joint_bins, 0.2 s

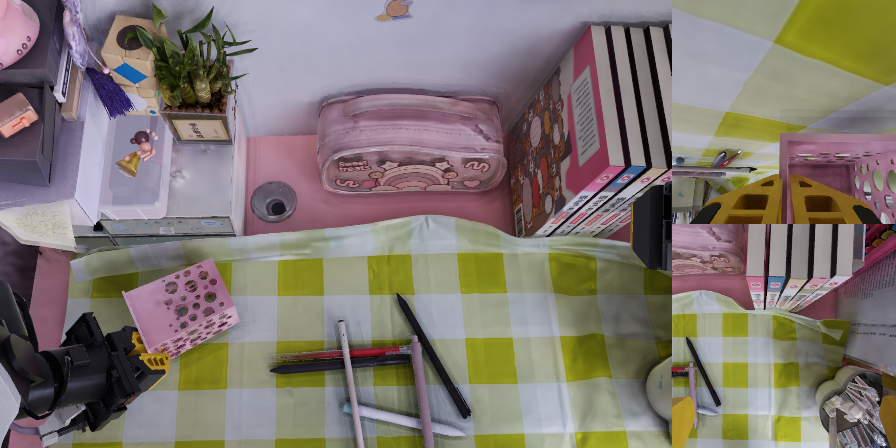R joints -12 78 97 -84 -7 -11, 274 -270 305, 44 3 -90, 1 -100 -3, 94. L joints 26 83 35 -40 42 -93, 233 224 47, 32 -58 -75, 88 48 1, 2. Camera 61 31 813, 39 -1 -92, -2 -100 0

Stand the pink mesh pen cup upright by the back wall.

128 128 128 128 128 128 255 134 120 120 125 128 132 0
